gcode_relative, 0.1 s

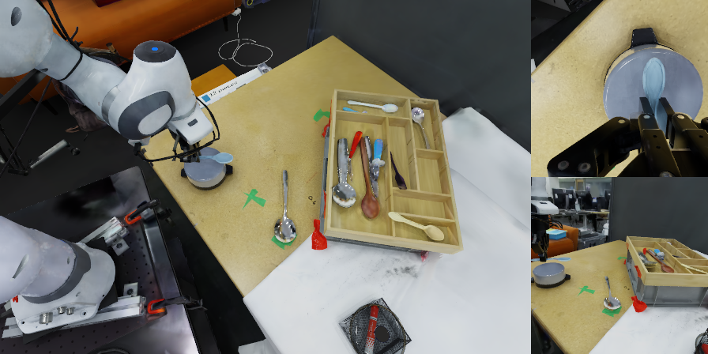R 356 183 110, -1 1 -100, 48 88 0, 13. Camera 348 -286 791, 20 42 -88, 90 -43 0

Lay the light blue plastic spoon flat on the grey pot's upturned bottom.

G91 G1 X-0.1 Y-0.8 Z-6.2 A0.0 B0.0 C0.0 S0.0
